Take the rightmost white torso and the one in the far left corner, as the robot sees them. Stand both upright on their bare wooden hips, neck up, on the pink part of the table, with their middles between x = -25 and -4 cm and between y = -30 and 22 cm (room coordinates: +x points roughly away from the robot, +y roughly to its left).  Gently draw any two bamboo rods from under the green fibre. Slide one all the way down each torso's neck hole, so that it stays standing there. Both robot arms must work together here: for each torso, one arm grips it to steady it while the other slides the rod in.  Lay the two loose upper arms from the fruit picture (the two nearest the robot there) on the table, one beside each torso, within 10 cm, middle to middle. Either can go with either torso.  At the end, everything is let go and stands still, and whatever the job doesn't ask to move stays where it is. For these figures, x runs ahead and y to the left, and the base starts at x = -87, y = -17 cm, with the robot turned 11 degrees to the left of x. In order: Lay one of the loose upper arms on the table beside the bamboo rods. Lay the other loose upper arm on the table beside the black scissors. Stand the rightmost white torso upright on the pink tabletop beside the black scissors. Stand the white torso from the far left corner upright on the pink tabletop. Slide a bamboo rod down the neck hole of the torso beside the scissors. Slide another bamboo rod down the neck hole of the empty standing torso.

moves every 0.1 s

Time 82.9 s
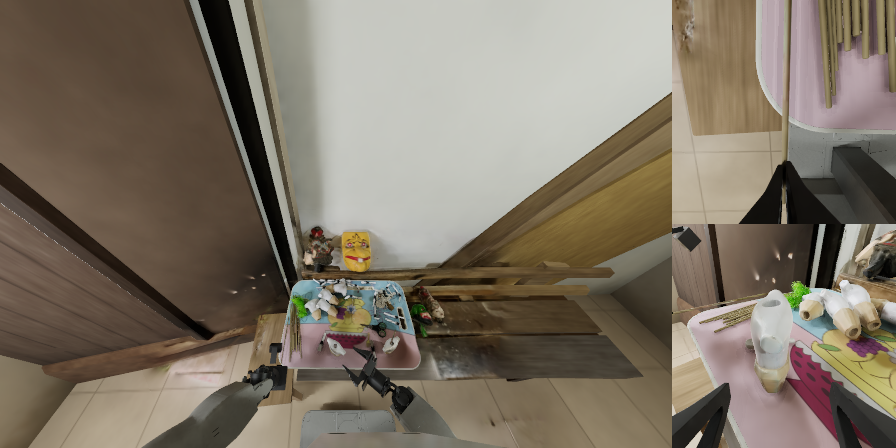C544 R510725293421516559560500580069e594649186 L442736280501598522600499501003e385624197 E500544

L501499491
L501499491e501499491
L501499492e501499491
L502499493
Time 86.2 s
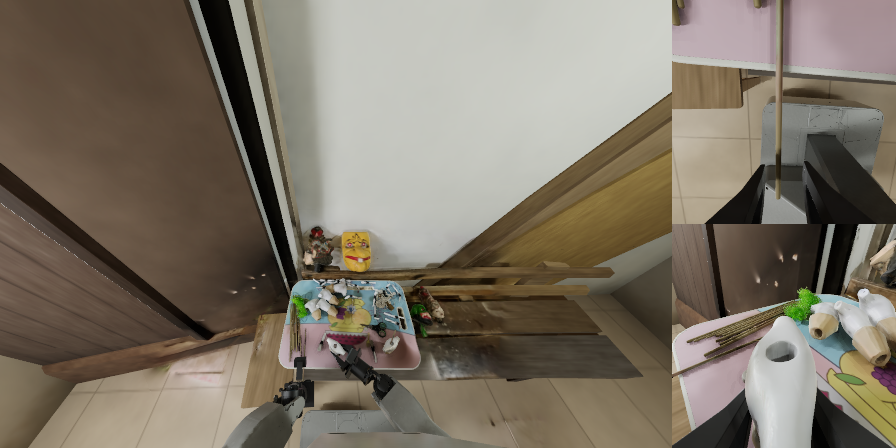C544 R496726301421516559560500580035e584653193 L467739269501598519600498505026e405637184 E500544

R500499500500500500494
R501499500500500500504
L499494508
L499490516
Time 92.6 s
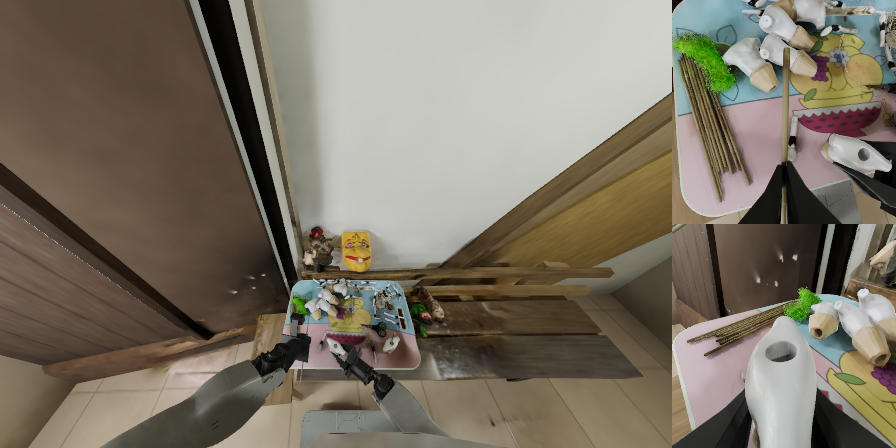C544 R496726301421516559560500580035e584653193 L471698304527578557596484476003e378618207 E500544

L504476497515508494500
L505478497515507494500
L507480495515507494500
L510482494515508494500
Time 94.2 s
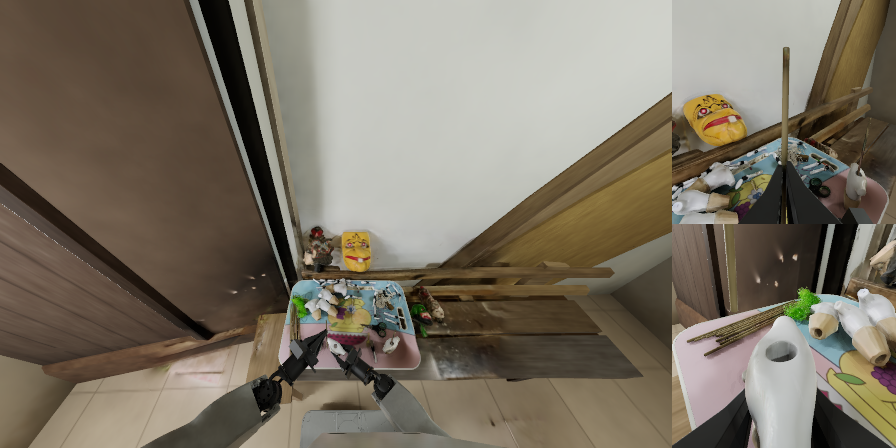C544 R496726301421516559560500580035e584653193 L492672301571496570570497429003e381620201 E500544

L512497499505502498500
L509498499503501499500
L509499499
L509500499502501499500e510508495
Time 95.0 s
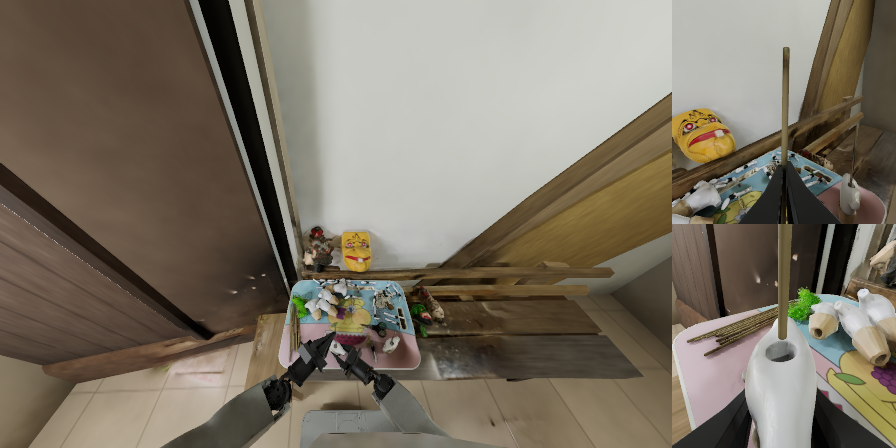C544 R496726301421516559560500580035e584653193 L498672300573490568568499427003e386626200 E500544

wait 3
L501500498
L501500498
L501502499
L501503499
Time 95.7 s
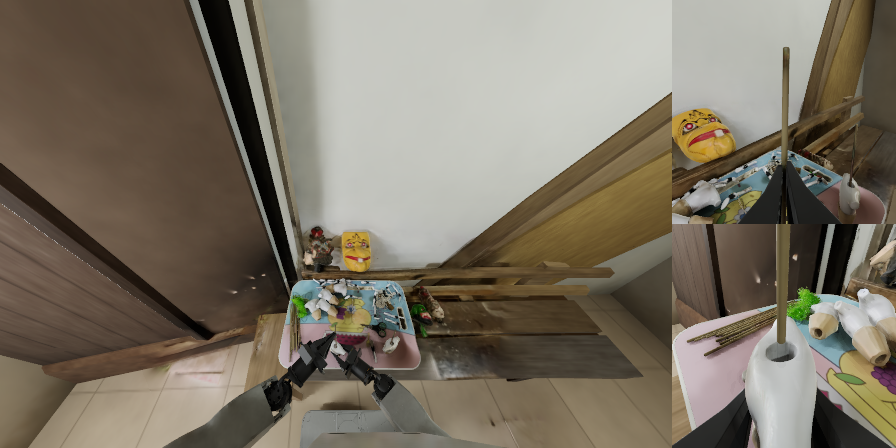C544 R496726301421516559560500580035e584653193 L499673299573490568568499427003e387626199 E500544

L500506500
L500506500
L500505501
L501504500
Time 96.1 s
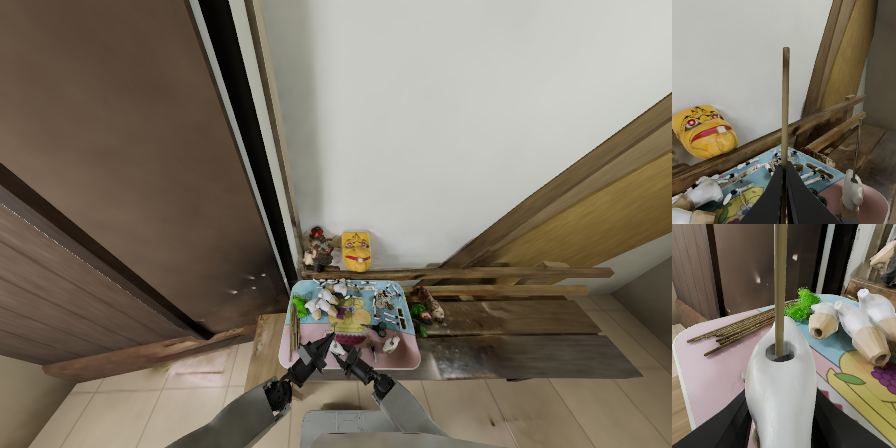C544 R496726301421516559560500580035e584653193 L498675300572490568569499427003e388627199 E500544

L501505500e507504495
L501507500e508505494
L502508499
L501507499
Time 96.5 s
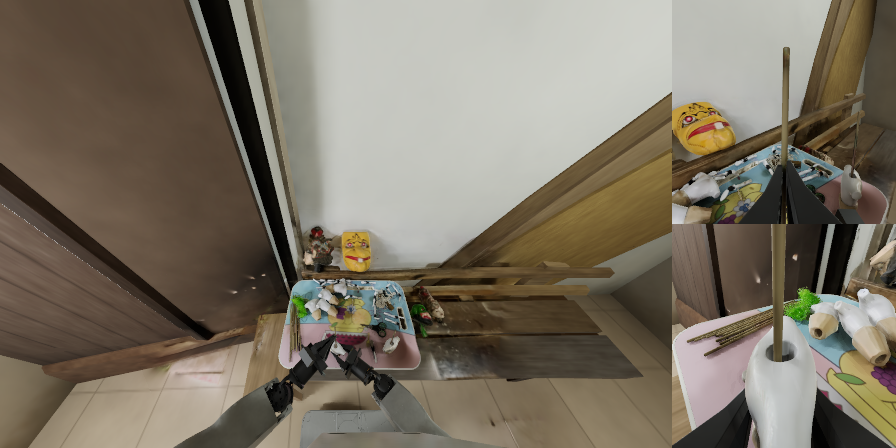C544 R496726301421516559560500580035e584653193 L498678299573490568568499427003e390629198 E500544

L501506500
L501506500
L501506501
L501506501
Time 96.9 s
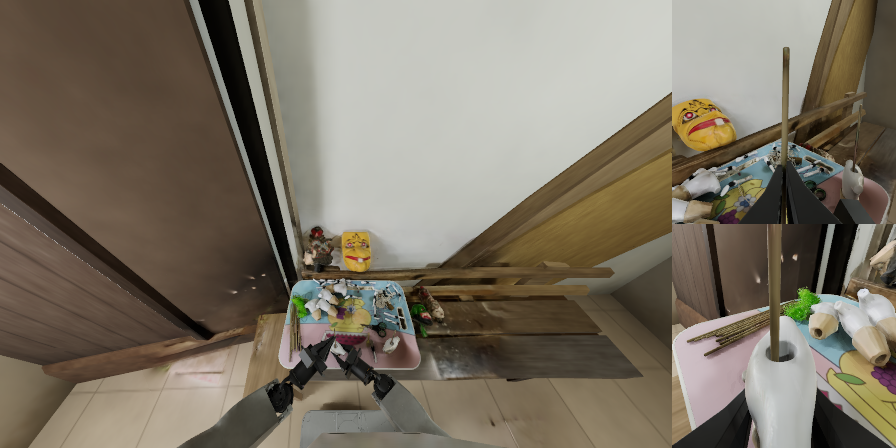C544 R496726301421516559560500580035e584653193 L498681299572490568569499427003e391630197 E500544

L501505501e508505494
L501504501e509505493
L502506499
L501508499
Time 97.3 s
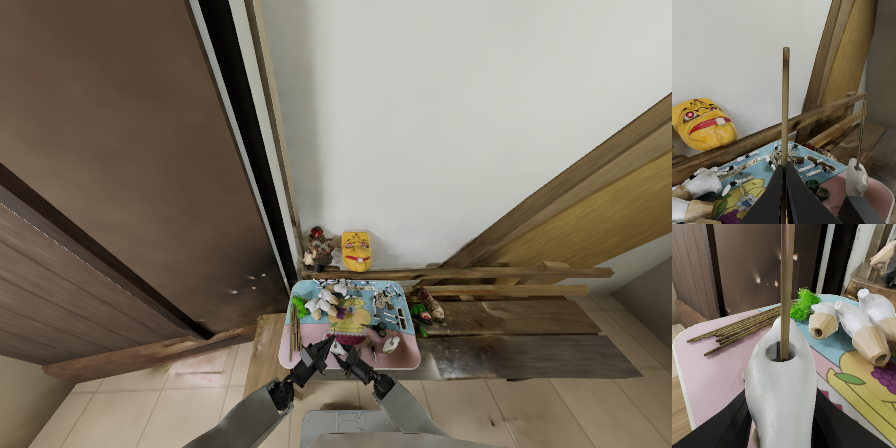C544 R496726301421516559560500580035e584653193 L498683300572489568569500427003e394632196 E500544

L500508500
L502506500
L502506499
L502506500e509505494
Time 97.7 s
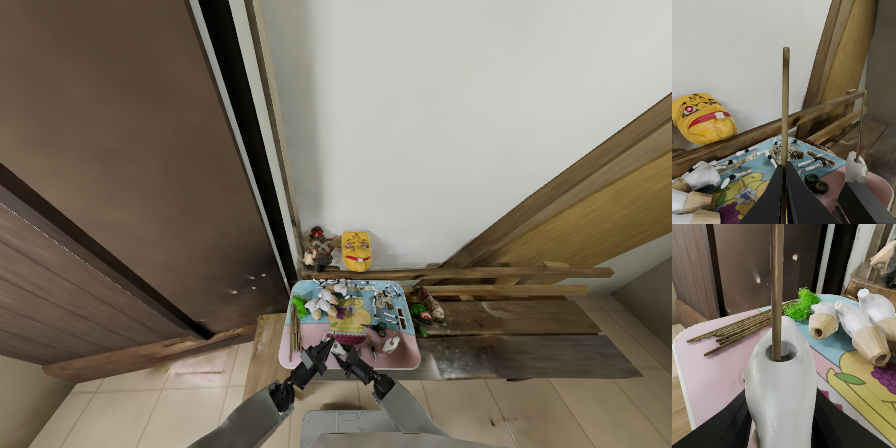C544 R496726301421516559560500580035e584653193 L498687299573490568568499427003e396633196 E500544

L501506501e510505493
L501507500
L501507499
L501506499
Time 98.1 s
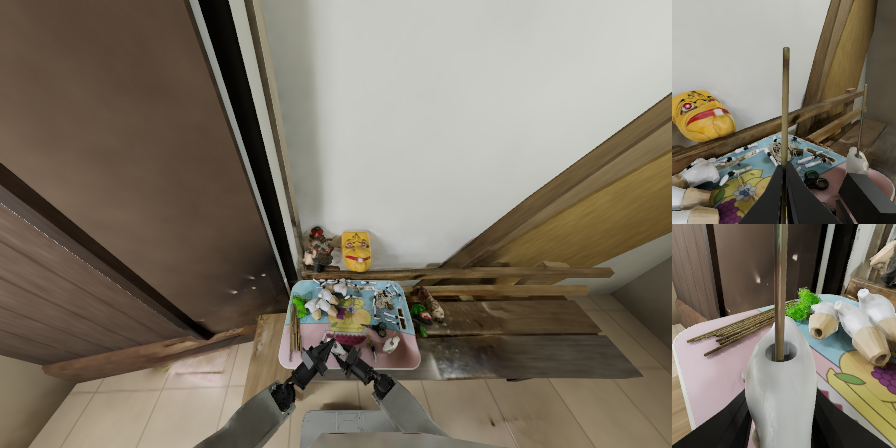C544 R496726301421516559560500580035e584653193 L498690299572490568569499427003e399635194 E500544

L501506500
L502506500e510504495
L501506501e511505494
L502506500
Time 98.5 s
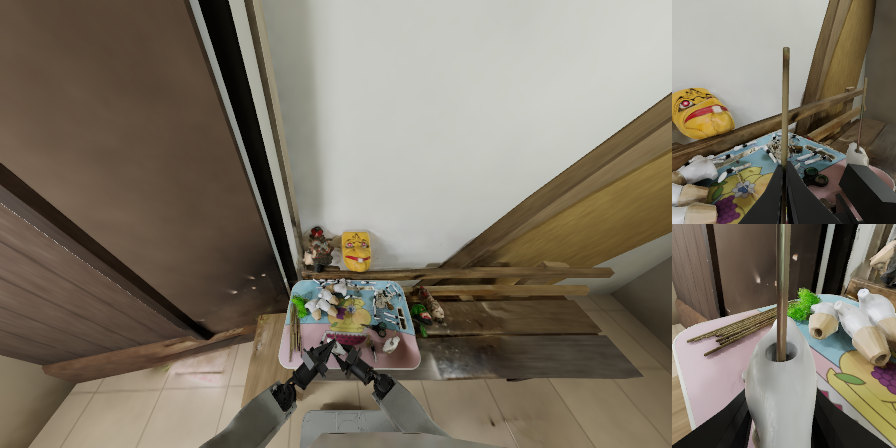C544 R496726301421516559560500580035e584653193 L499693299573489568568499427003e401637193 E500544

L501507499
L500507499
L501507500
L501506501e511505495
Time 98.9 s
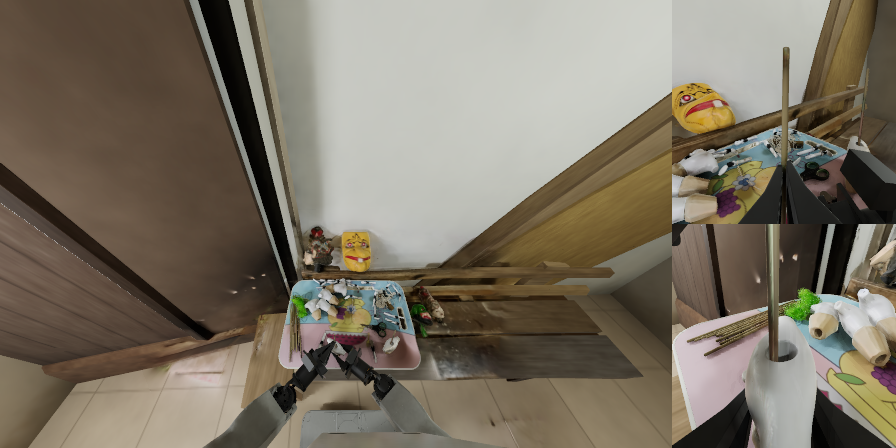C544 R496726301421516559560500580035e584653193 L498696299572490568569499427003e403638193 E500544

L501505501e512505494
L502505500
L502506499
L501506499
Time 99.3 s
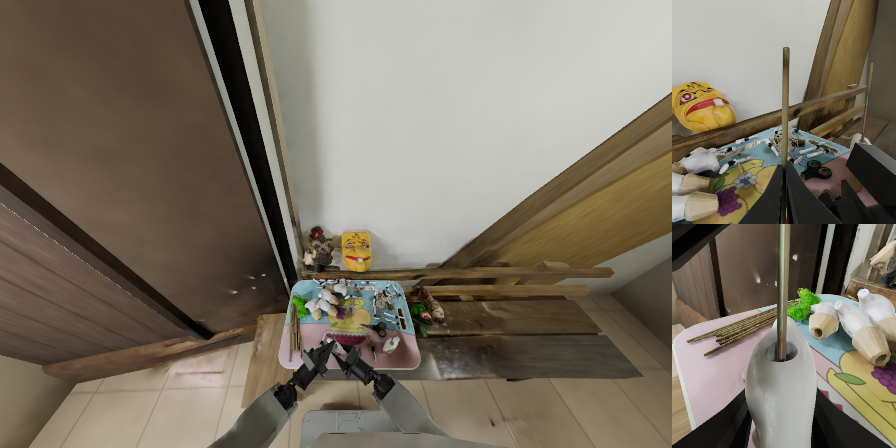C544 R496726301421516559560500580035e584653193 L498698300572490568569500427003e406640192 E500544

L501506500
L502503500e508503495
Le507502495
L502499500
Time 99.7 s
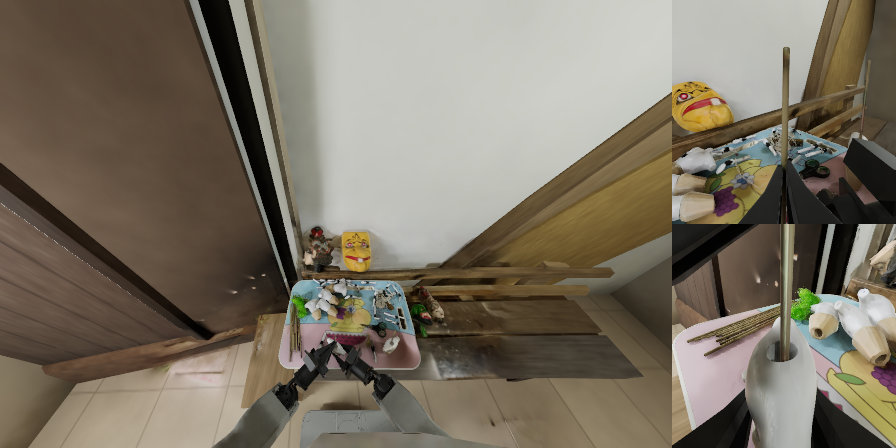C544 R496726301421516559560500580035e584653193 L499699300573489568568500427003e409641191 E500544

hold
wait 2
L500498500499501500522
L500496500499501500522
L493495495500500500514
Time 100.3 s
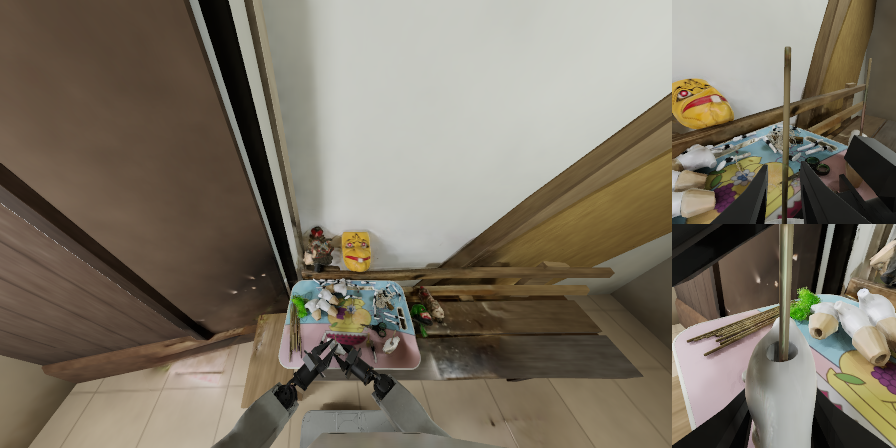C544 R496726301421516559560500580035e584653193 L498699299573490568568499427023e408640190 E500544

L489493490e495493486
R500499500500500500537 L484494485e492490482
R499499500500500500537 L481493484
R500499500500500500525 L476490485
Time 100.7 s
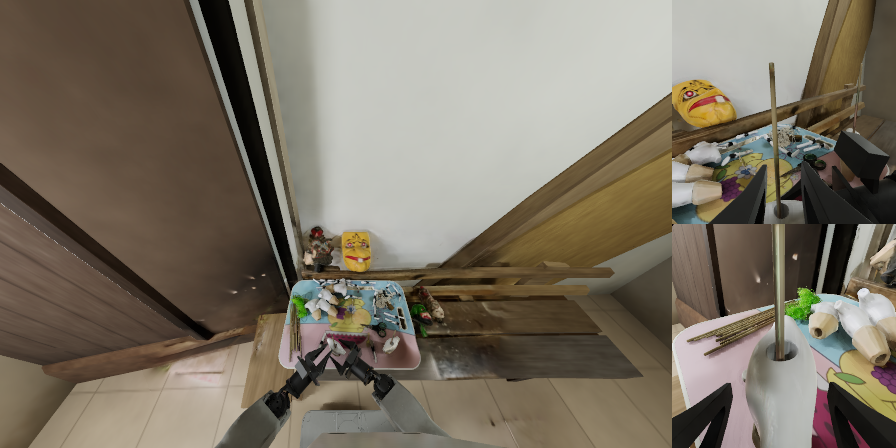C544 R496726301421517559560500580068e584653193 L492697294573490568568499427024e404637185 E500544

R500499500500500500505 L472487485
R508496494 L473488488e485483484
R516493488 L479491489e492487484
R525492480 L491496492
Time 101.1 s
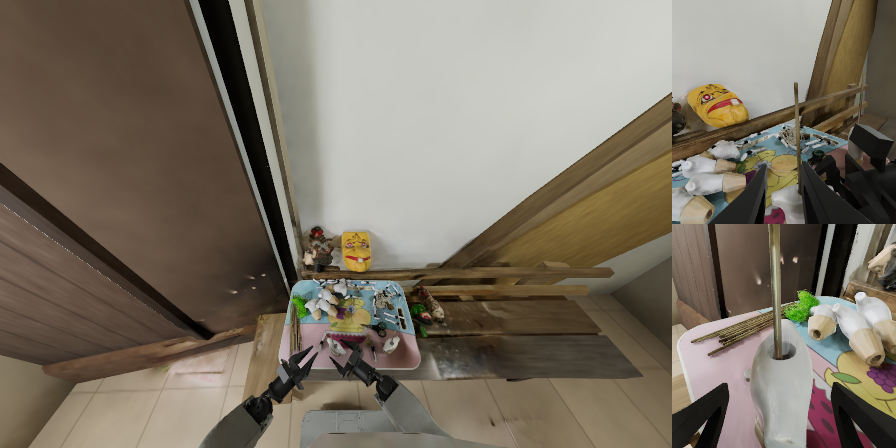C544 R498724300421516559559500581071e586653191 L481693292572490569569501428024e398631181 E500544

R528494477 L502498492
R520497483 L503498497
R515493488 L502497500e509503492
R513488491 L501498501e511503490
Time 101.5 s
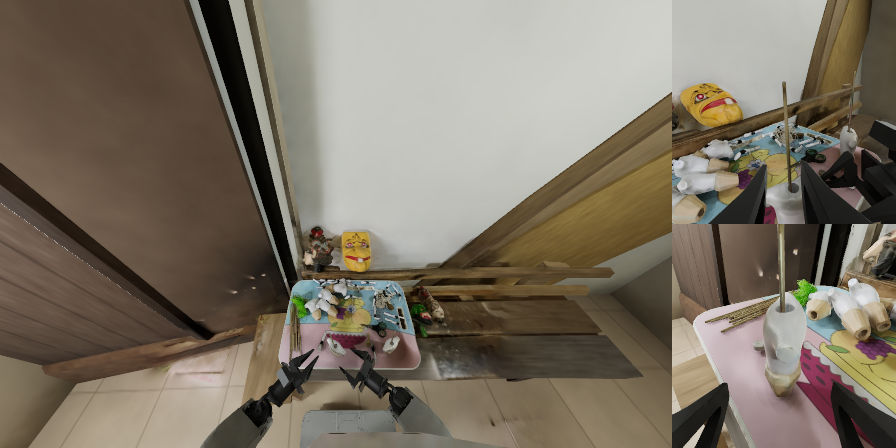C544 R508724292421518558559500580071e595649184 L481693290573490567568500426024e399631179 E500544

R512485494 L503499499
R511490494 L502499499
R509495495
R506495496 L499498501e510502491
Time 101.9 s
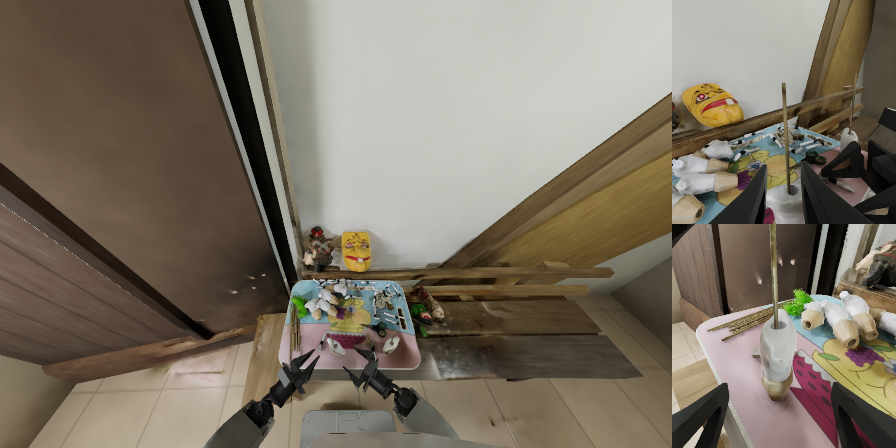C544 R511719291421517559559500580071e598647182 L482693290573490567568499426024e401632178 E500544

R504494497 Le512503489
R505491498
R506492499 L502500498
R506493499
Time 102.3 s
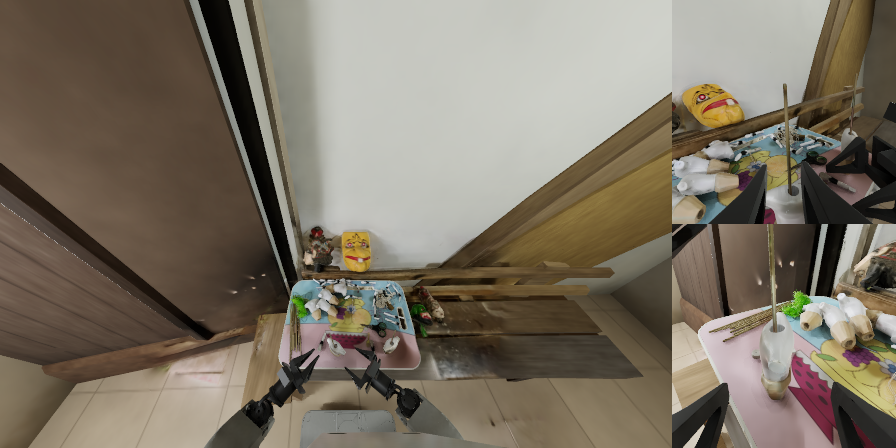C544 R512717291421517559560500580071e600646181 L482693290573490568568499427024e403633176 E500544

R504494498 L498499501e511502491
R502496498 Le511502491
R501497499
L501499499
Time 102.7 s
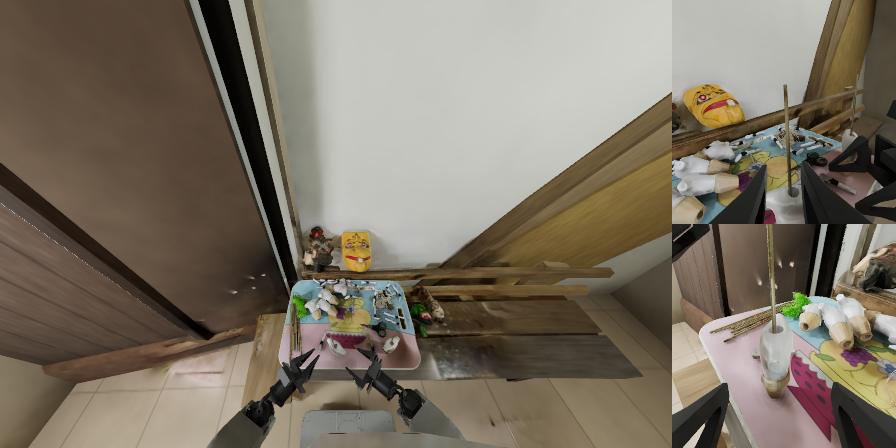C544 R513716290421517559559500580071e601646180 L483692290572489568568499427024e406633174 E500544

L498498501
L498499501
hold
hold
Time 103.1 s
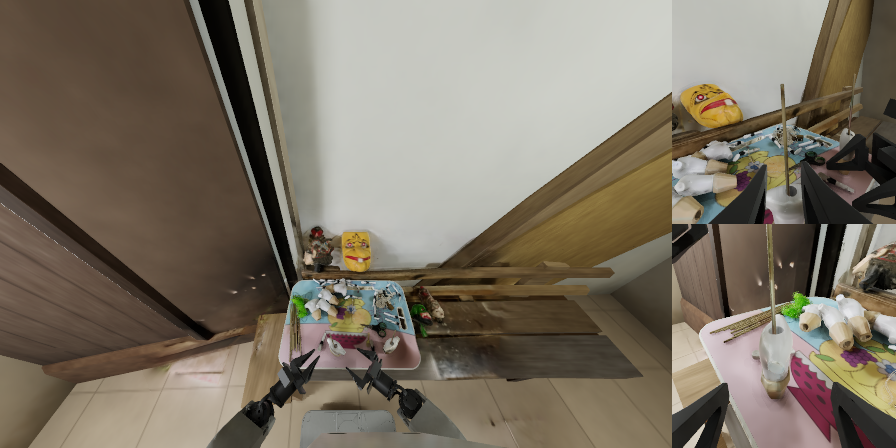C544 R513716290421517559559500580071e601646180 L483693290573489568568499427024e406633174 E500544

hold
hold
hold
hold
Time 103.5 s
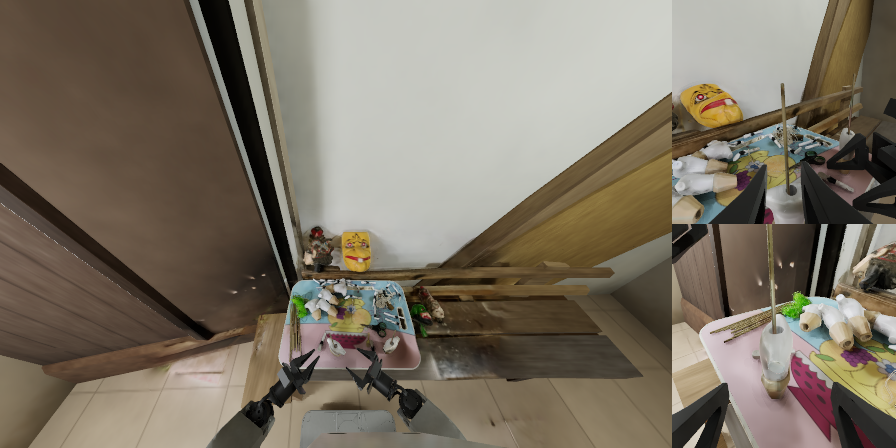C544 R513716290421517559559500580071e601646180 L482693290573490567568499426024e406633174 E500544

hold
hold
hold
hold
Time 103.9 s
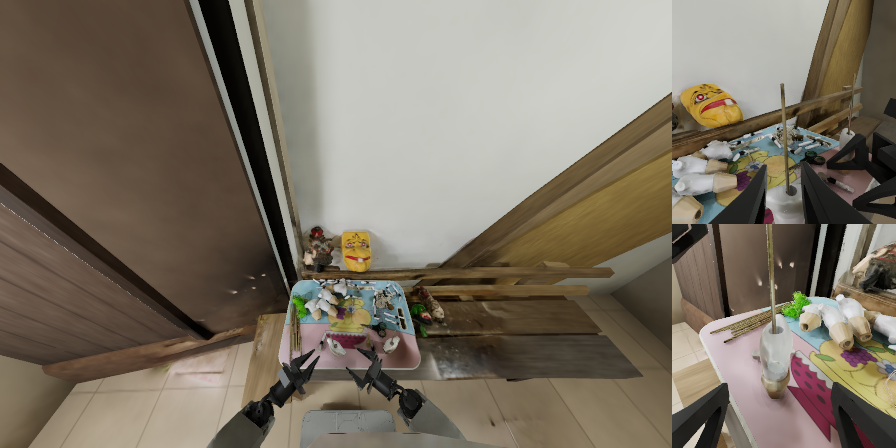C544 R513716290421517559559500580071e601646180 L483693290573490568568499426024e406633174 E500544

hold
hold
hold
hold
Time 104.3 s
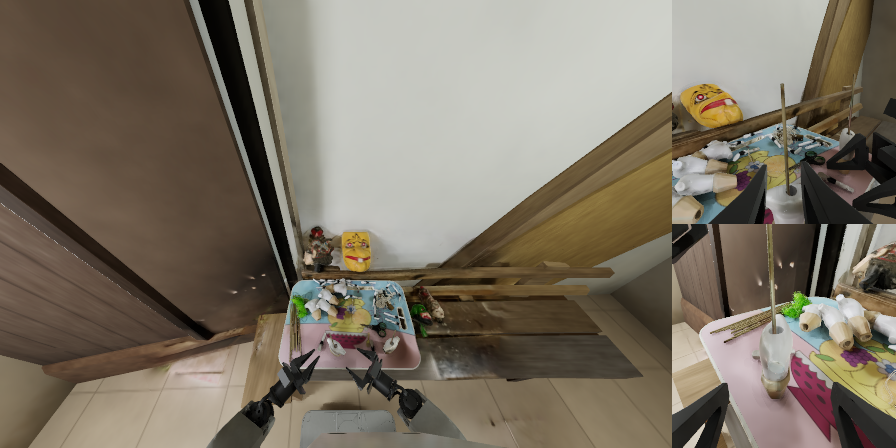C544 R513716290421517559559500580071e601646180 L482693290573490567568499426024e406633174 E500544

done
